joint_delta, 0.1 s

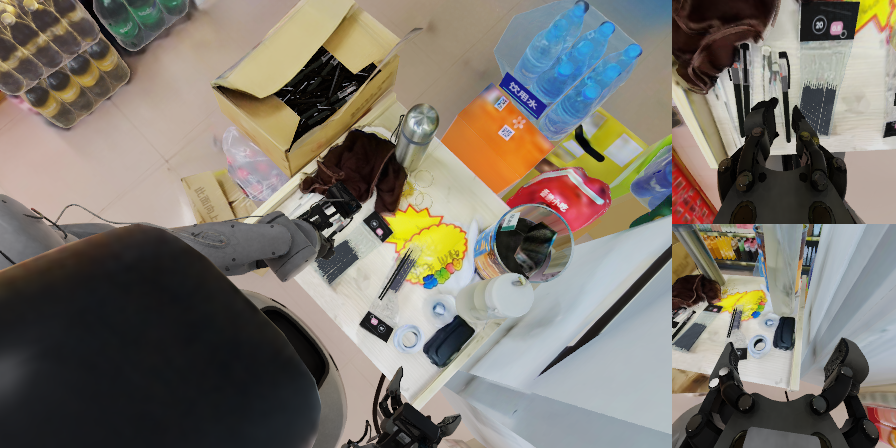R joints -137 -67 85 -113 -75 7 -21, 255 -242 132, 96 13 -26, 13 -99 -2, 121. L joints 85 -76 -51 -102 79 35 -68, 319 104 36, 35 -2 -94, -6 -100 0, 17. Camera 217 -46 1083, 13 15 -98, 72 -70 -1

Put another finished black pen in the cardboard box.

L502498498510494496513499
